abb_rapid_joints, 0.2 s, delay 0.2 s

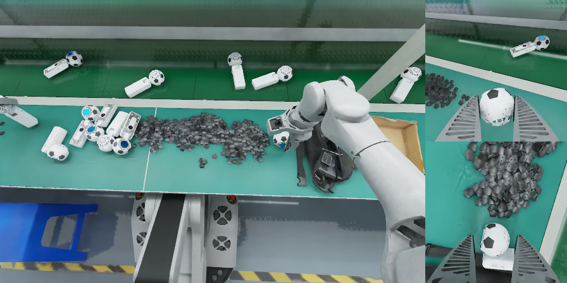R joints -28 -61 -71 -77 -15 -2 67, 565 -408 40, 15 -1 -99, 96 23 14, 88. L joints 52 67 25 -78 -89 58 32, 619 596 143, 51 27 -82, 32 -94 -12, 72. Camera 237 -184 766, 39 4 -92, 4 -100 -3
T_ROB_R: MoveAbsJ [-28.4,-61.4,-71.4,-77.0,-14.7,-1.6,67.0], vmax, fine, tool0;
T_ROB_R: g_MoveTo 88.4;
T_ROB_L: MoveAbsJ [52.4,67.3,24.9,-77.8,-88.8,57.9,31.9], vmax, fine, tool0;
T_ROB_L: g_MoveTo 71.7;

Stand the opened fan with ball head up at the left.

T_ROB_R: MoveAbsJ [-28.7,-60.5,-71.7,-75.4,-14.9,-0.5,66.5], vmax, fine, tool0;
T_ROB_R: g_MoveTo 27.8;
T_ROB_L: MoveAbsJ [53.3,67.5,24.7,-78.2,-88.7,56.7,32.0], vmax, fine, tool0;
T_ROB_L: g_MoveTo 99.8;
